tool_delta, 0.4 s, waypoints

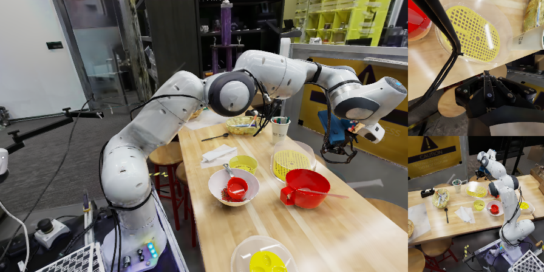R 468 469 705, -16 89 43, 4 -43 90, 0. Camera 551, -3 47 88, 100 6 0

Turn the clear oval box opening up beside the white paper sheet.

R499491519500500500501
